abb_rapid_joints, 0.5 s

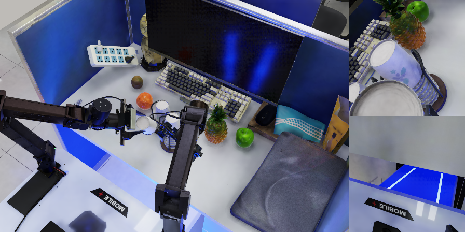R joints 20 86 93 -89 -23 19, 234 -148 240, -3 40 -92, 2 -92 -40, 83. L joints -50 69 46 0 -6 29, 272 14 218, 67 -63 -39, -73 -48 -48, 58. Camera -294 -497 1241, 51 33 -79, 55 -84 0
T_ROB_R: MoveAbsJ [19.7,85.9,93.4,-89.4,-22.9,19.1], vmax, fine, tool0;
T_ROB_R: g_MoveTo 82.6;
T_ROB_L: MoveAbsJ [-50.0,69.0,46.1,0.3,-6.4,29.4], vmax, fine, tool0;
T_ROB_L: g_MoveTo 58.1;

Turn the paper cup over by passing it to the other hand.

T_ROB_R: MoveAbsJ [24.4,89.5,97.8,-88.2,-22.1,24.2], vmax, fine, tool0;
T_ROB_R: g_MoveTo 81.8;
T_ROB_L: MoveAbsJ [-63.0,82.0,25.4,57.1,-14.4,76.8], vmax, fine, tool0;
T_ROB_L: g_MoveTo 55.2;
